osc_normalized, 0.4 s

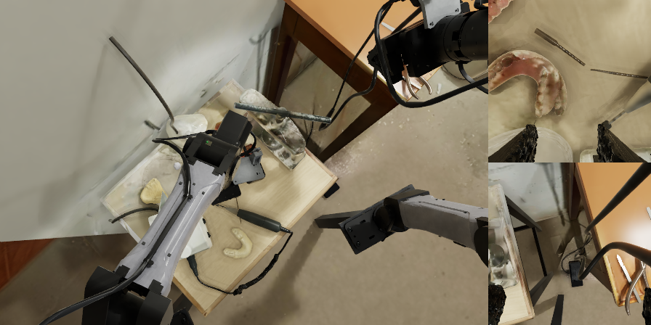R 282 -354 313, 49 -1 -87, 1 -100 2, 94. L 250 7 53, -4 5 -100, -99 13 4, 43. Camera 145 2 775, 17 -9 -98, -46 -89 0

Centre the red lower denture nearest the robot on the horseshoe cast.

[0.000, 0.000, 0.000, 0.000, 0.000, 0.000, -1.00, -0.002, 0.004, -0.034, 0.007, 0.002, 0.005, 0.07]
